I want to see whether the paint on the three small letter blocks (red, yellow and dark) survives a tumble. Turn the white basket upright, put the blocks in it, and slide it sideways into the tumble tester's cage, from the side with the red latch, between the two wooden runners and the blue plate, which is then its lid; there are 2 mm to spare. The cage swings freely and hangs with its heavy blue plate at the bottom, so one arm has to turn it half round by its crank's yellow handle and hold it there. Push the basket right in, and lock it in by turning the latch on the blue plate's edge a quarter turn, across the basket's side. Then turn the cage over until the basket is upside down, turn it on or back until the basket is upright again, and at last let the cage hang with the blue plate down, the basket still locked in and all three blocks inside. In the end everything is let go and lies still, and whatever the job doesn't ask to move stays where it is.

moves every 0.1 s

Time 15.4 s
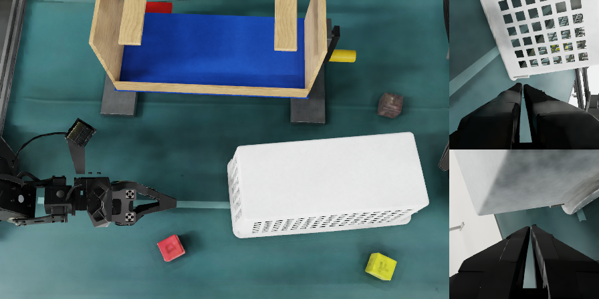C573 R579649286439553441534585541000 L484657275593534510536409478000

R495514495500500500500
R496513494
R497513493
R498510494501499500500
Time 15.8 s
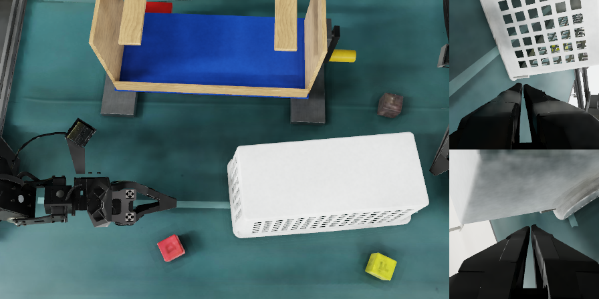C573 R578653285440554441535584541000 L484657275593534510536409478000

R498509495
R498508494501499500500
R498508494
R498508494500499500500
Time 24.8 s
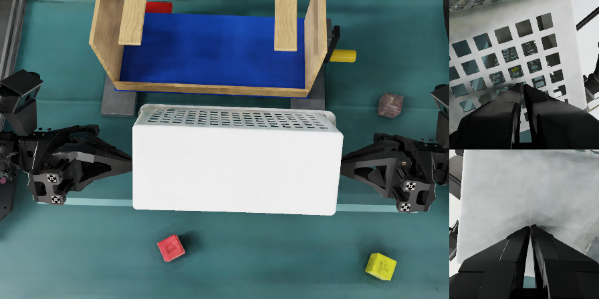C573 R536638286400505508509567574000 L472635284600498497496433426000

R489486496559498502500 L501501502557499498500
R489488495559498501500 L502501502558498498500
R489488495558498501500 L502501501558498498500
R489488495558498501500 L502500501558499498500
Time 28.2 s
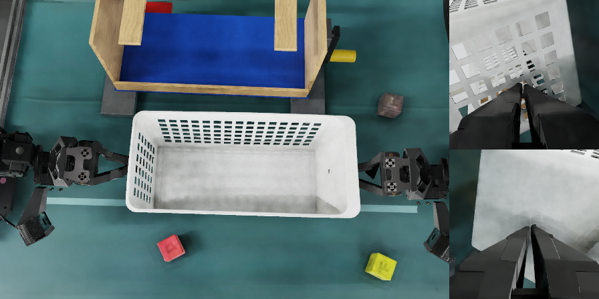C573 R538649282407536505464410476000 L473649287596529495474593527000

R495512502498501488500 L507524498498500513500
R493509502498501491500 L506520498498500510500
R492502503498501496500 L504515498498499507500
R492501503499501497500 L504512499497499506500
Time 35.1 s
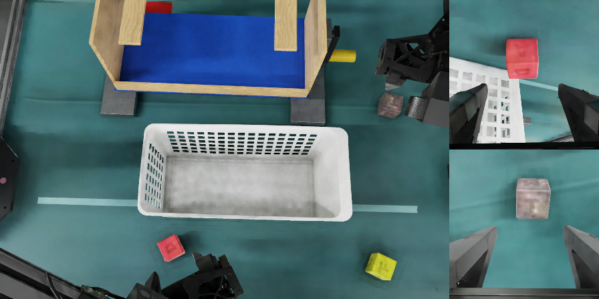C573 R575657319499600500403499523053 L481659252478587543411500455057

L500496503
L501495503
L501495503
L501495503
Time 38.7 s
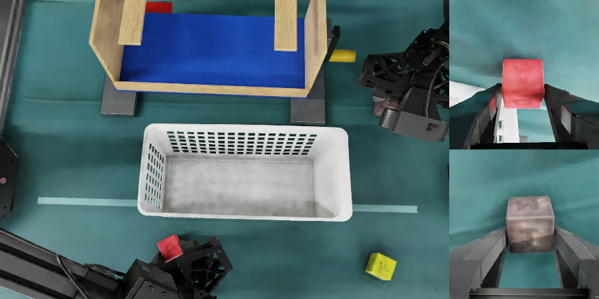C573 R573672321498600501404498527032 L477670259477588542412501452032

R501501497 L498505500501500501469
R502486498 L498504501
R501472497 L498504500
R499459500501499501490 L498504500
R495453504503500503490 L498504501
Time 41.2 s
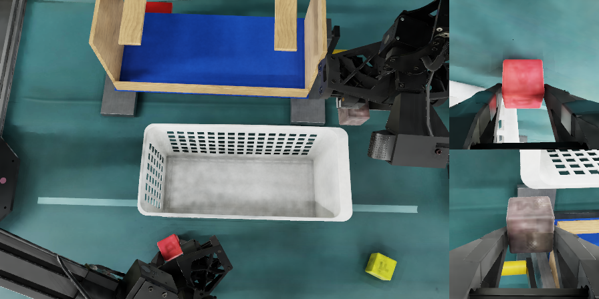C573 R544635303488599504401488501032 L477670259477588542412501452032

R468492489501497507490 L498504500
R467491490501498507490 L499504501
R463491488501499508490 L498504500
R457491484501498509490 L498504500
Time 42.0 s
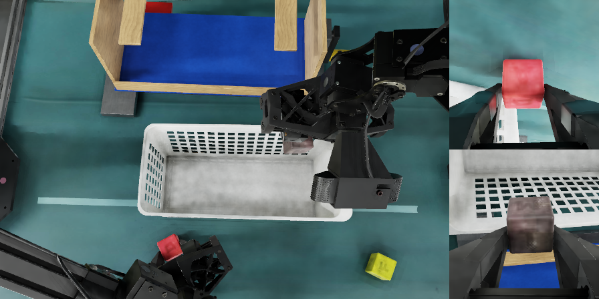C573 R523635292477597503403477496032 L477670259477588542412501452032

R468490488500499508490 L498504500
R469495489499501505490 L498504501
R465502488499502502490 L498504500
R461505486498503501490 L498504500
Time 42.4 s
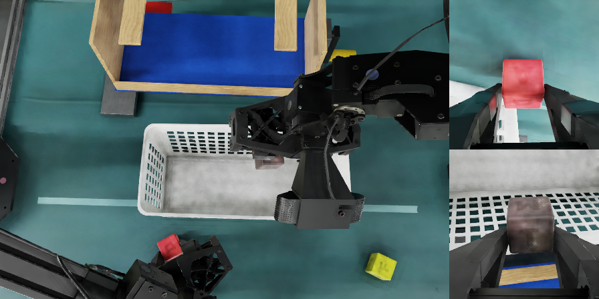C573 R514638287476597502403476496032 L477670259477588542412501452032

R470515489498503496490 L498504500
R480523494498504490490 L498504500
R487519498499503491490 L498504500
R491520499499503492490 L498504500
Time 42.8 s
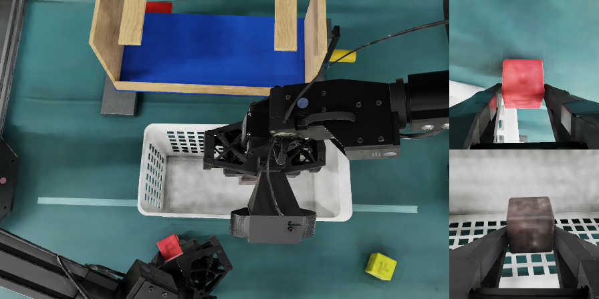C573 R510649285490599501401490500032 L477670259477588542412501452032

R492523500499503491490 L498504500
R492523500499503492490 L498504500
R492521501500502496490 L498504500
R491517501 L498504500
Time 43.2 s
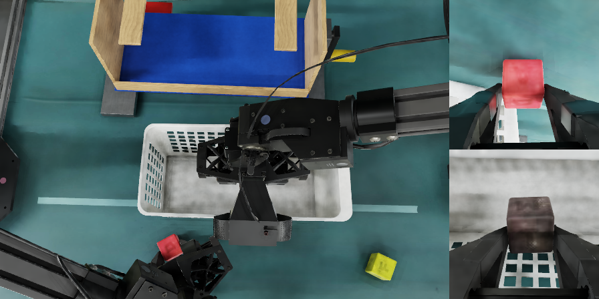C573 R510660285502600500400502502032 L477670259477588542412501452032

R491514502500501503490 L498504500
R492511501500501503490 L498504500
R494508501 L498504500
R495505501 L498504500
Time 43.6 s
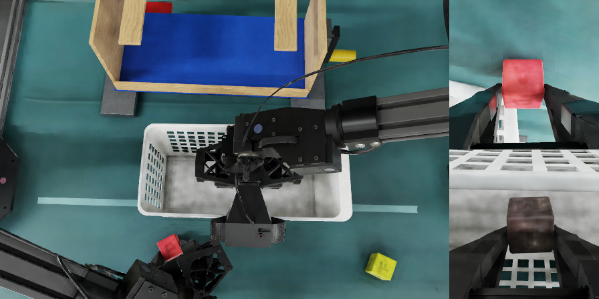C573 R509667285502600500400502502032 L477670259477588542412501452032

R495501501 L498504500
R495500501 L498504500
R495500501 L498504500
R495501501 L498504500
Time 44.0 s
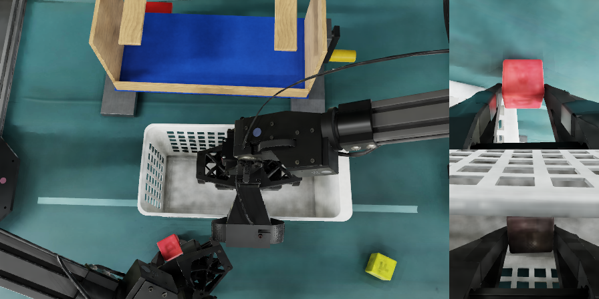C573 R509670285502600500400502502032 L477670259477588542412501452032

R494501501 L498504500
R495500501 L498504500
R495497501 L498504500
R495494501 L498504500
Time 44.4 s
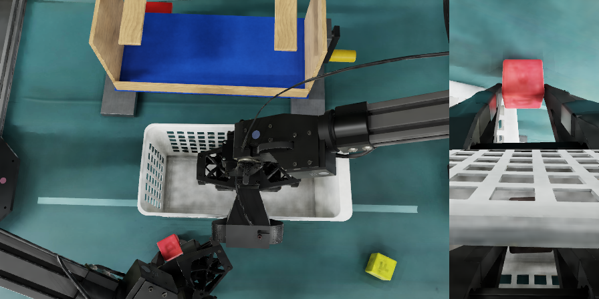C573 R509671285502600500400502503032 L477670259477588542412501452032

R495494501 L498504500
R495494501 L498504500
R495494501 L498504500
R495495501 L498504501
R495495501 L498504500
R495495501 L498504500
R496495501 L498504500
R496495501 L498504500
R497495501 L498504500
R499496501 L498504500
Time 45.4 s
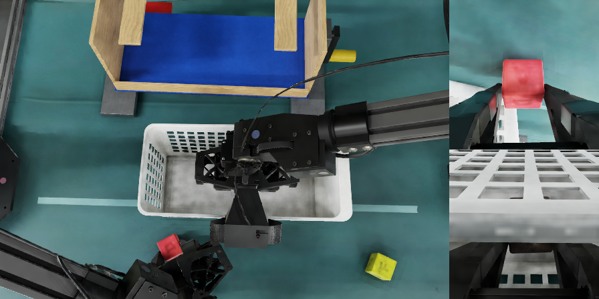C573 R508671285500600500400500503032 L477670259477588542412501452032

R499497501 L498504500
R499497501 L498504500
R500498501 L498504500
R500498501 L498504500
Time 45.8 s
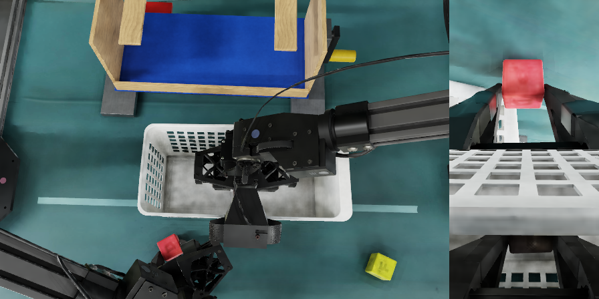C573 R508670285500600500400500503032 L477670259477588542412501452032

L498504500
L498504500
L498504500
L498504500
R500500500500500500514 L498504500
R500500500500500500512 L498504500
R501500500500500500509 L498504500
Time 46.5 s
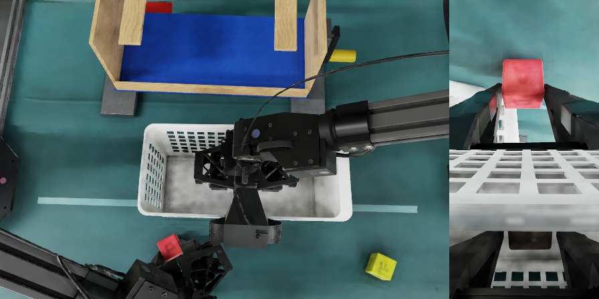C573 R508670285500600500400500503043 L477670259477588542412501452032

L498504500
L498504500
L498504500
R500487500 L498504500
R500473500 L498504501
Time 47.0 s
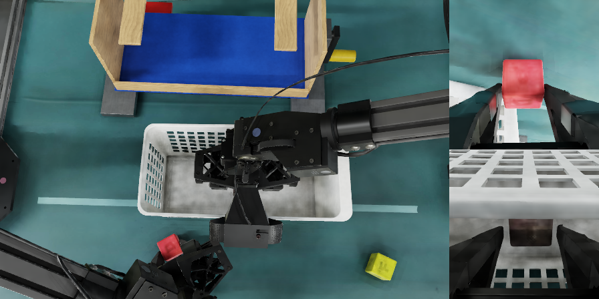C573 R508668285500600500400500503043 L477670259477588542412501452032

R499461500 L498504500
R499457501 L498504500
R499457500 L498504500
R499458499 L498504500
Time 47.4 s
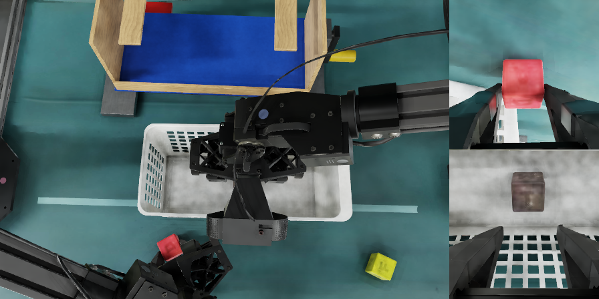C573 R508653284500600500400500503043 L477670259477588542412501452032

R499458499 L498504500
R500459498 L498504500
R510461486500502500500 L501489499498502501490
R519462474500505500500 L503475498495504500490
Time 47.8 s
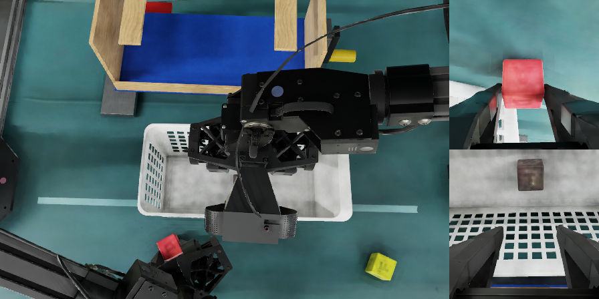C573 R509639283499600500400499506043 L477670259476588542412499453032

R524475465500505500500 L505462498493506499490
R528492463500504499500 L507451497492506496490
R530504465500505498500 L508447496492506496490
R520505477500503498500 L507462496494504496490
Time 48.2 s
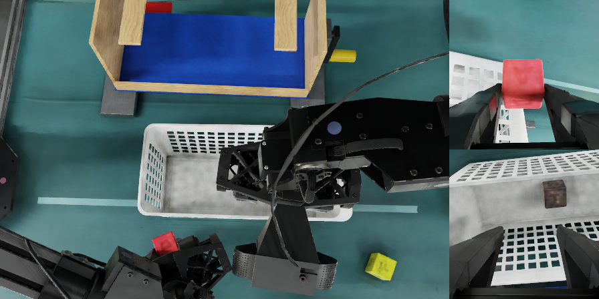C573 R518634272499600500401499513043 L477658259479590537409495459032

R521507479500503498506 L506462497494504496490
R526509478500505498507 L506456498493505495490
R531508472500506499500 L506448499491507495490
R522508478500503498500 L506461499493505495490
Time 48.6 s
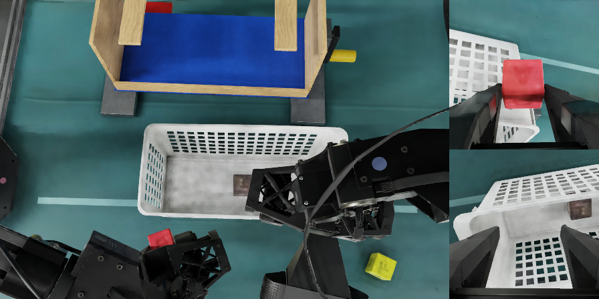C573 R526634265498600500402499520049 L478647259482593533407494465032

R524509481500503498500 L509464506492505496490
R529511481500505498500 L512463513490508496490
R535512478501505498500 L515457519489508495490
R537513476501505498505 L519466525489507494490
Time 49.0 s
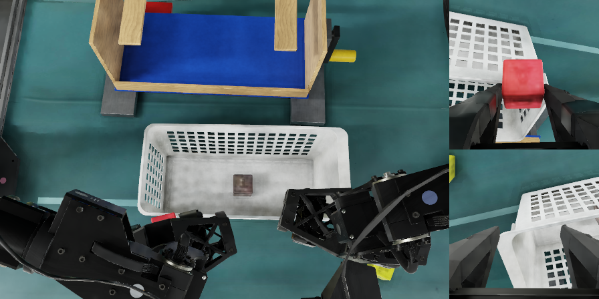C573 R535636258499600500404499527050 L481638264485596525404492474032

R538515479501505498505 L522476530490507494490
R539516482501505498500 L524482533490507494490
R526513489500503498500 L518485521493504495490
R527514491501503498500 L517489521494505494490
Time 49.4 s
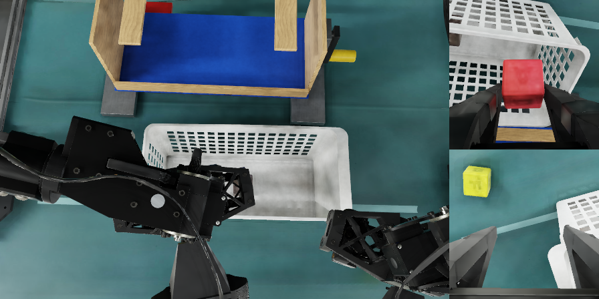C573 R546638253498600500406498534053 L486636275488598517402491481032

R532516491501506497500 L519492524493507494490
R538518488501505497500 L522494530492508493490
R536525490501504497500 L519507529492507493490
R532533492501504498500 L516520520491507493490
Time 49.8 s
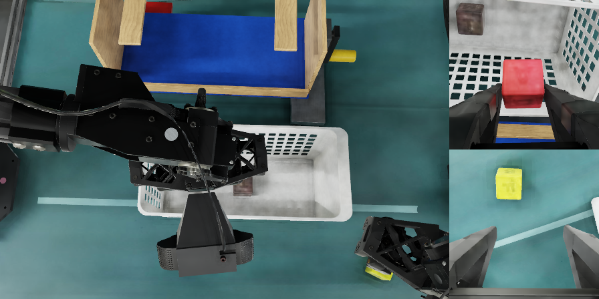C573 R557642250498600500409499541053 L492638284495599509400496491032

R528536495501504498500 L511531511491508495490
R520536497501502497500 L506537505493507497490
R511534499501501497500 L502539501494505498490
R507535501502500497500 L500540498494505498490
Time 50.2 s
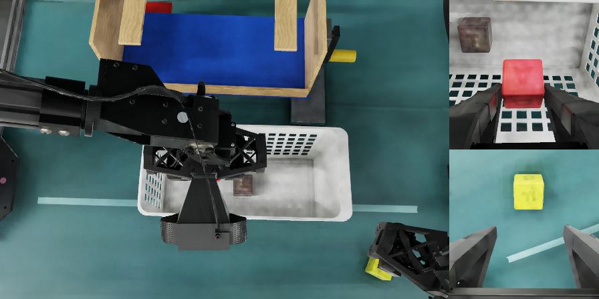C573 R562651249497600499410498544053 L494651287499600501400499499032

R506528501502500497500 L501527497496504498490
R506519501502499496500 L501524498497502499490
R506513501503499496500 L501523498
R506512501503500496500 L501523498
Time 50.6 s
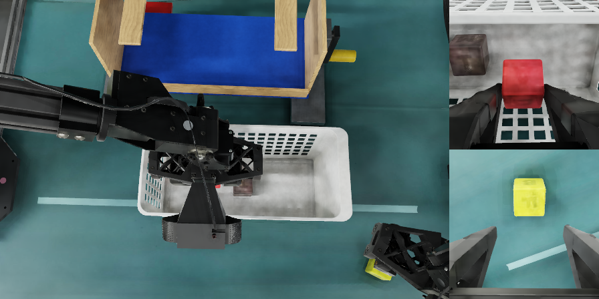C573 R562654249497600499410498544053 L494660286499600499400499501032

R506511500502499496500 L501520499
R506511501502499496500 L501516499
R504508500502499497500 L501513499
R503505500 L500508499
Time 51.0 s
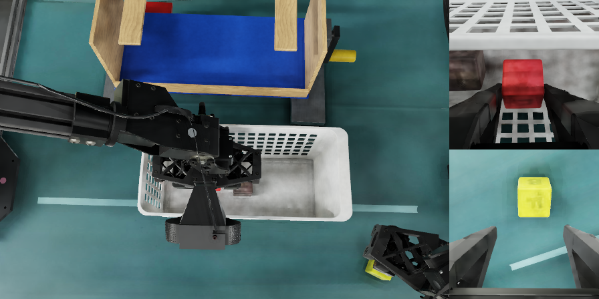C573 R564657249500600500410500544053 L494666286499600499400499501032

R501503500 L500507499
L501507499
L501508499
L501508499
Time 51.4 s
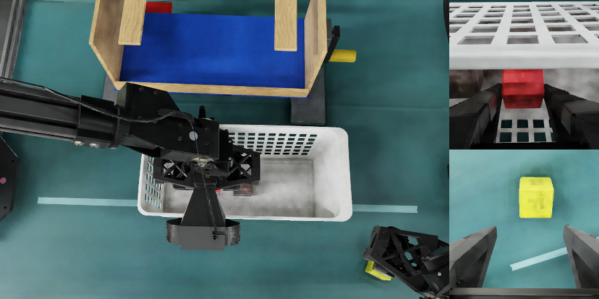C573 R564657249501600501410500543053 L494669286499600499400499501032

L501507498
L501505499
L501504498
L501504499
L501504499
L501504499
L501504499
L501504499
L501504499
L501504498
L501504499
L501504499
L501504499
L501504499
R496513502499501501500 L501504499499500499514
R492527504 L501504499499500500512
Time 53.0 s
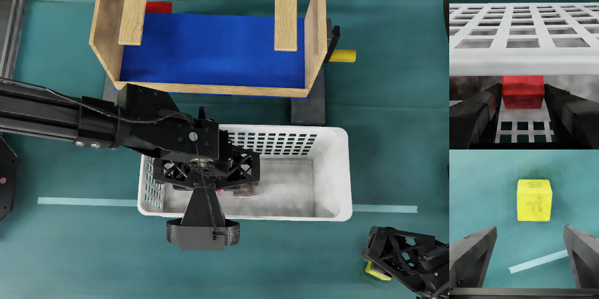C573 R563660250500600501410500543053 L494669286499600498400499501037

R494536504 L501504499500501500509
R497537502500501500500
R500527501
R502519501 L502499499
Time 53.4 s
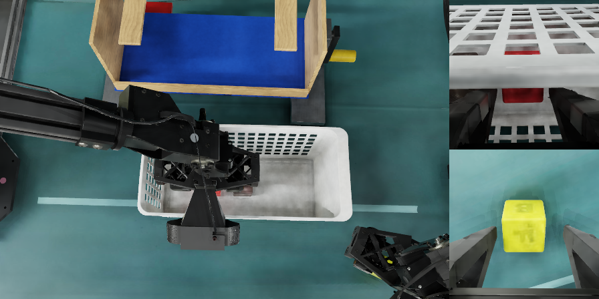C573 R561670250500600500410500544053 L494670286499600498400499502042

R502511501 L501484499
R503507501 L501470499
R502503501500500499490 L503456499499497497500
R503502501501500499490 L506447499498495495500
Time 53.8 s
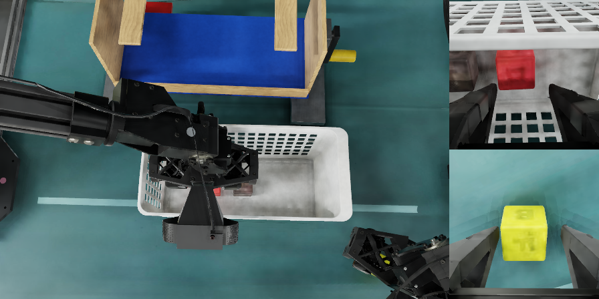C573 R561672250500600500410500544047 L492663286497600498400497501042

R503501500500500499494 L507450499498494494500
R502501500500500500460 L507455501497488493500
R502501500500500500460 L506459500496483492500
R502501501500500500469 L506459500495480490500
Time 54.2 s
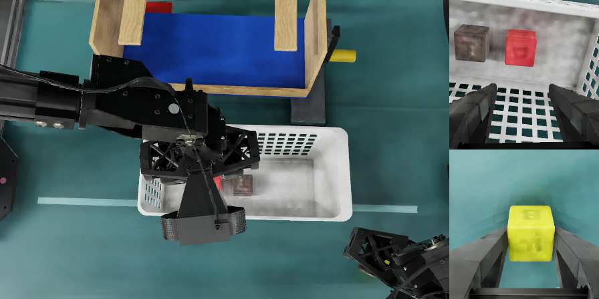C573 R561673250500600500410500544032 L493651285503600494401502486042

R502501500500500500469 L506459500494479490500
R501500501500500500469 L504460500494479490500
L501464500494479491500
L495471497494479491500
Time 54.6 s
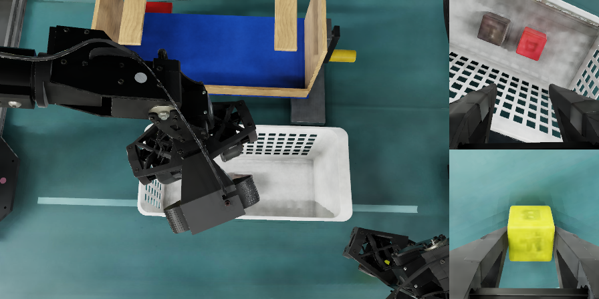C573 R561673250500600500410500544032 L494640285515598489409509461042

L490477495494479491500
L484484492495479492500
L480488490495480492500
L477492487494481491500
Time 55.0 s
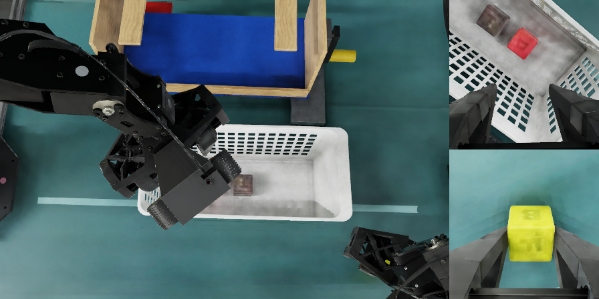C573 R561673250500600500410500544032 L488636283526596488423513437042

L476495485494481491500
L475497484494481492500
L475497484494481492500
L475498485495481492500
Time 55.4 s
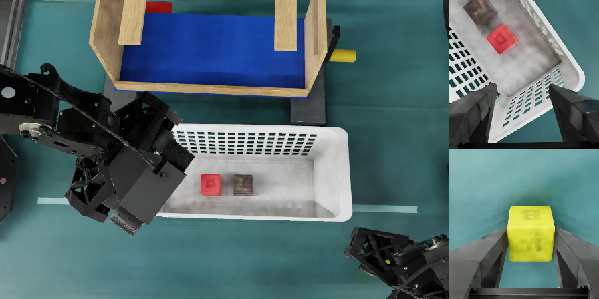C573 R561673250500600500410500544032 L479636279538592489443514419042

L474499485495481493500
L475499486495482492500
L475500486496482492500
L476499487496482492500
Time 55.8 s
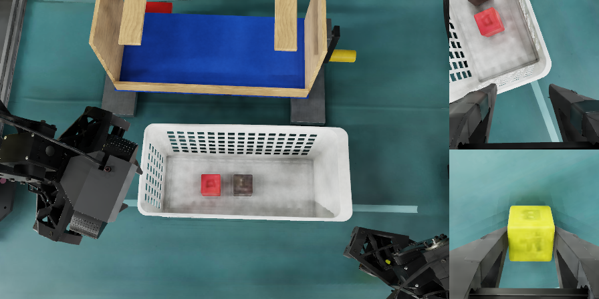C573 R561673250500600500410500544032 L470636274548588494468511406042

L477500487496484493500
L484500491498490495500
L487501492499492496500
L488501493499491496500
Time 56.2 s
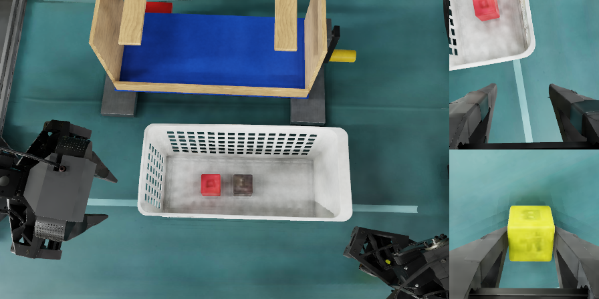C573 R561673250500600500410500544032 L463635271554584499485508401042

L488501492498492496500
L490501493499494497500
L495501496500497498500
L496501497501497499500
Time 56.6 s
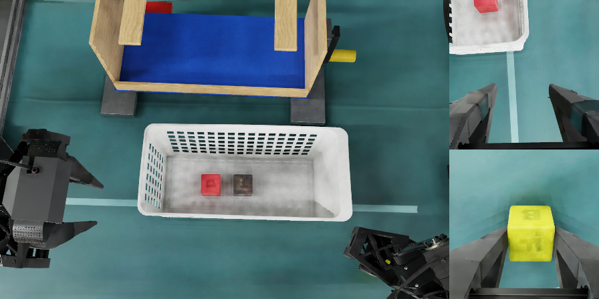C573 R561673250500600500410500544032 L460635270557582501494506400042

L495501497500496499500
L493502496500496498500
L493502495500496498500
L495501496500497498500
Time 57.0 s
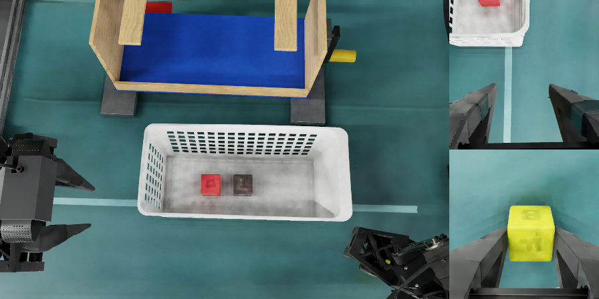C573 R561673250500600500410500544032 L457635269558581503501503400042

L498501497
L500502499
L500502499
L501502499
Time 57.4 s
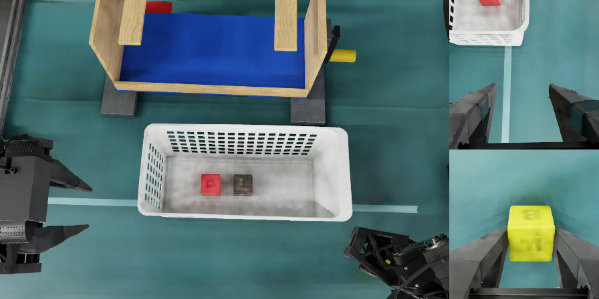C573 R561673250500600500410500544032 L457635269559581504502504400042

L501501498
L500502499
hold
hold
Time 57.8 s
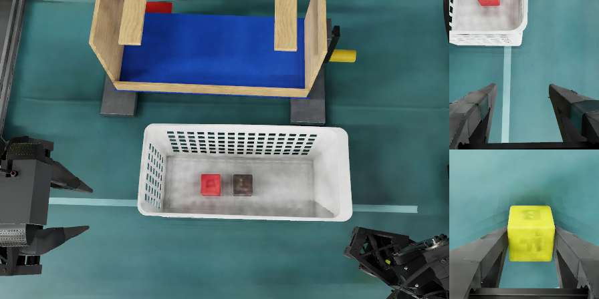C573 R561673250500600500410500544032 L457636268559581504501504400042

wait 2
R500486499
R500471499
R498451498
R494438496498500503490
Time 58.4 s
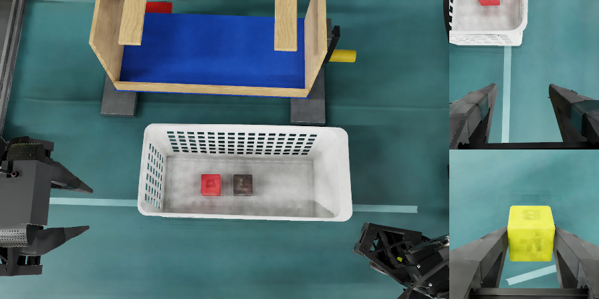C573 R564663251502600501410501544032 L457636268559581504501504400042

R492432496498500504490
R492430497498500503490
R483434505499498502490
R474439513500497501490
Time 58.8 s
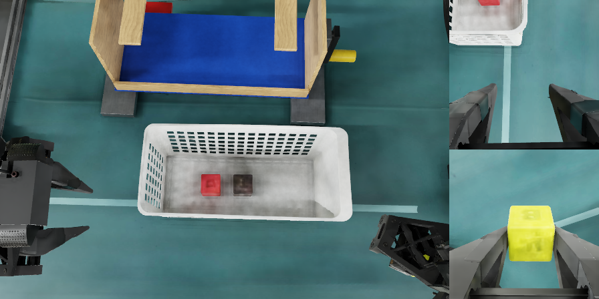C573 R561642252503600501409502542032 L457636268559581504501504400042

R467457521500496501490
R463473524499495501490
R462484525499495501490
R462489525499494501490
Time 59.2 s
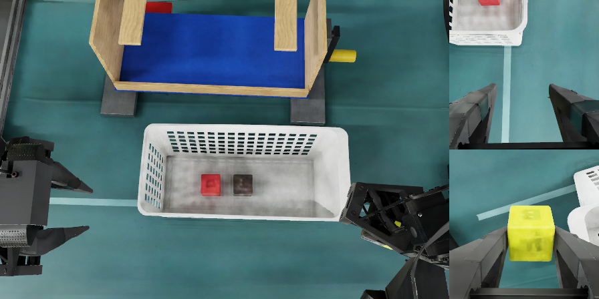C573 R551634261504600501407503536032 L457636268559581504501504400042

R462492524499493501490
R461494524499492501490
R473494516499495502490
R472494516499494503490
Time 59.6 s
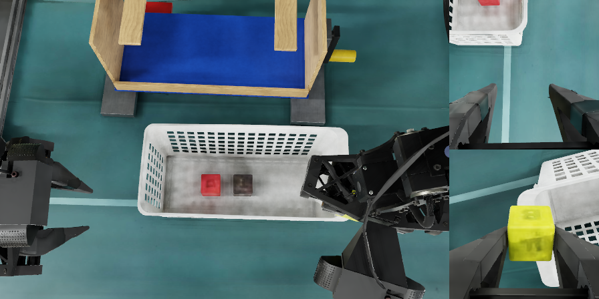C573 R541634269505600501404504528032 L457636268559581504501504400042

R468494519499491503490
R462493524499490503490
R473493518500495503490
R473496517500494504490
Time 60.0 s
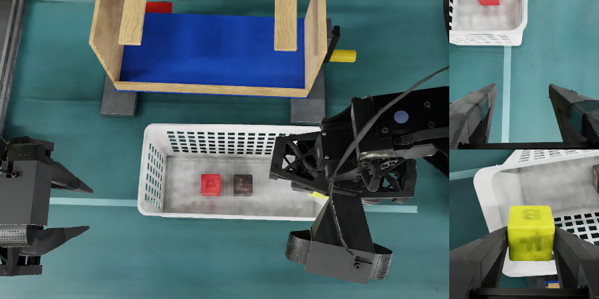C573 R533634276504600500402504518032 L457636268559581504501504400042

R468499519500490504490
R464501524500488504490
R471513521500492504490
R478524514500495504490
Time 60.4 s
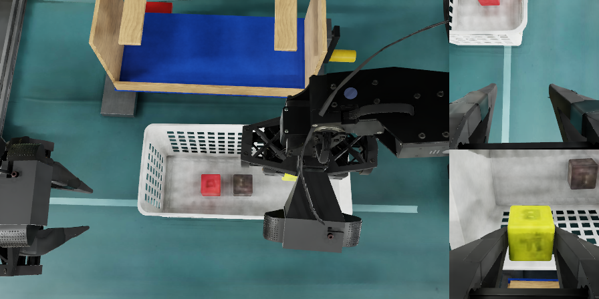C573 R524639283502600500400502506032 L457636268559581504501504400042

R482529509500496504490
R489534504500498502490
R494537503
R496537502
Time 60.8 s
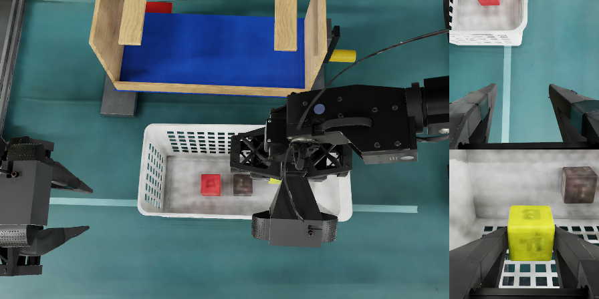C573 R521652284501600500400501503032 L457636268559581504501504400042

R496523501
R496520501
R496519501
R497520501
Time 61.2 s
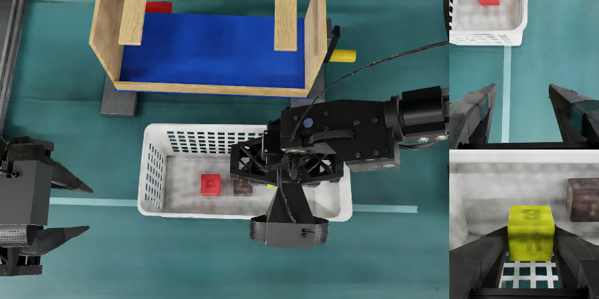C573 R521661284501600500400501503032 L457636268559581504501504400042

R497517501
R496513501
R496510500
R496504500
